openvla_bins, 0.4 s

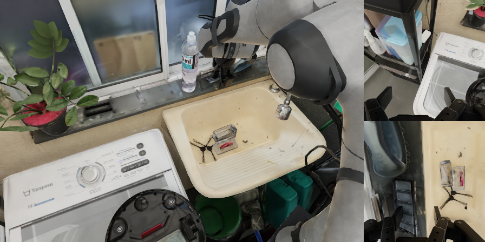R 155 -166 976, -6 54 84, 32 81 -49, 58. L -422 307 244, -33 20 92, 76 -52 39, 88. Camera 994, 0 -61 -79

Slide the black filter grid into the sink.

128 130 132 128 128 128 51 128 128 128 128 128 128 255
